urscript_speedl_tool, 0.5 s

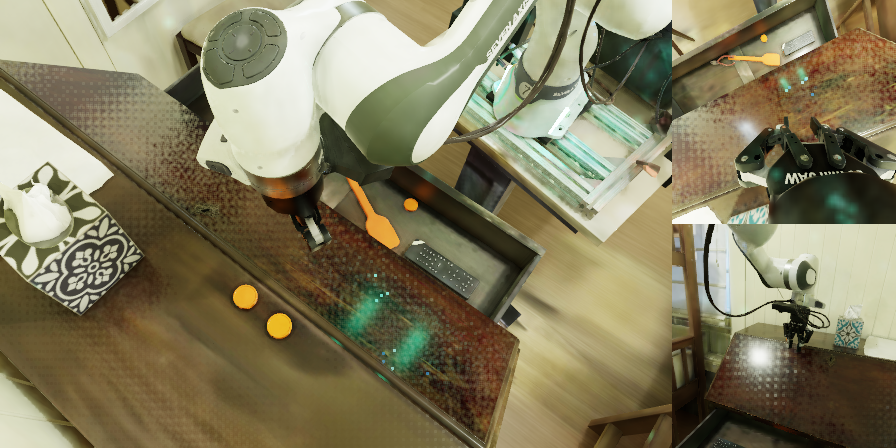R -40 628 303, 9 100 5, 45 0 -89, 43. Camera 885, 0 90 44, 100 0 0

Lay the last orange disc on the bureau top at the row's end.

speedl(in_tool([0.195, -0.073, 0.174, 0.07, 0.10, -0.34]), a=5)
rq_move(128)
